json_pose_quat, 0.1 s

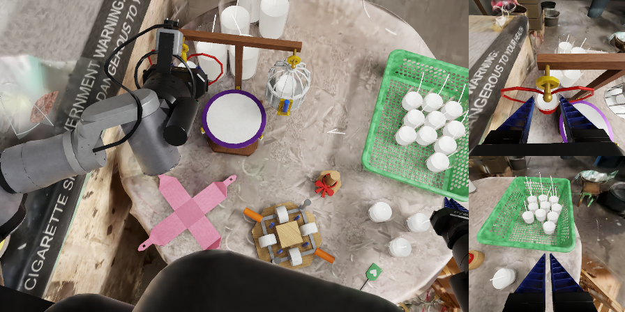R 427 -401 107, 77 4 -64, 6 -100 0, 11. L 526 225 222, 81 12 -57, 15 -99 1, 50. Camera 138 7 914, 30 9 -95, 27 -96 0
{"right": {"position": [0.427, -0.401, 0.107], "rotation": [0.011, -0.906, -0.025, -0.423], "gripper": 0.011}, "left": {"position": [0.526, 0.225, 0.222], "rotation": [0.033, -0.884, -0.070, -0.460], "gripper": 0.050}}

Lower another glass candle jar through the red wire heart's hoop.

{"left": {"position": [0.526, 0.224, 0.217], "rotation": [0.033, -0.885, -0.068, -0.460], "gripper": 0.038}}
